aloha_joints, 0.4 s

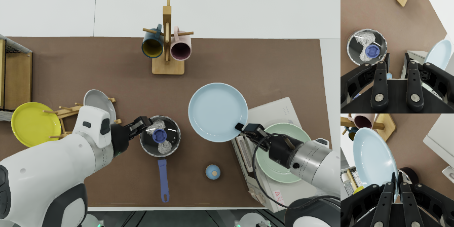R joints 11 -33 2 -145 44 143 25, 474 -220 295, 45 53 -72, -46 -56 -69, 8. L joints -24 -19 -12 -125 -26 137 -49, 481 69 320, 31 -48 -82, 43 -70 57, 32. Camera 451 0 864, 12 -1 -99, 0 -100 1
[-0.412, -0.324, -0.208, -2.188, -0.452, 2.398, -0.848, 0.37, 0.198, -0.568, 0.040, -2.533, 0.775, 2.489, 0.441, 0.09]

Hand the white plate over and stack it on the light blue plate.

[-0.305, -0.081, -0.222, -1.843, -0.025, 1.893, -0.882, 0.36, 0.113, -0.717, -0.250, -2.591, 0.626, 2.148, 0.143, 0.00]
